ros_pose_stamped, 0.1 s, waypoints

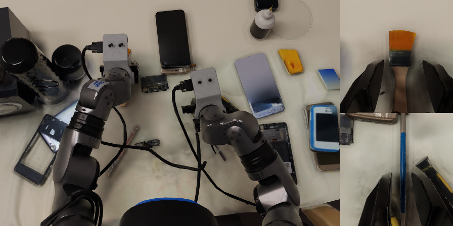R 316 -66 31, 52 10 -85, 19 -98 0, 21. L 403 107 22, 55 0 -83, 1 -100 1, 44. Camera 107 7 958, 19 0 -98, -2 -100 0
right_pose: {position: {x: 0.3158, y: -0.0658, z: 0.0306}, orientation: {x: -0.957, y: -0.091, z: -0.273, w: 0.028}}
right_gripper: {position: 0.0210}
left_pose: {position: {x: 0.4026, y: 0.1065, z: 0.0218}, orientation: {x: 0.958, y: 0.006, z: 0.288, w: 0.004}}
left_gripper: {position: 0.0436}

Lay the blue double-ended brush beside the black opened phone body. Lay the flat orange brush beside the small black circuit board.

right_pose: {position: {x: 0.3156, y: -0.0681, z: 0.0257}, orientation: {x: -0.959, y: -0.091, z: -0.269, w: 0.025}}
right_gripper: {position: 0.0208}
left_pose: {position: {x: 0.4059, y: 0.1084, z: 0.0208}, orientation: {x: 0.956, y: 0.006, z: 0.293, w: -0.002}}
left_gripper: {position: 0.0431}
